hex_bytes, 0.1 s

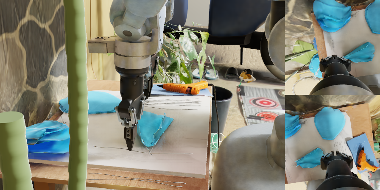R 14 400 1111, -3 100 1, 34 1 94, 14. L -28 411 804, -3 100 1, 34 0 94, 1. Camera 439, 0 34 94, 100 0 0

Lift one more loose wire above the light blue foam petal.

80B8047FC7FC807800DFE7F07E9829800800800FFF
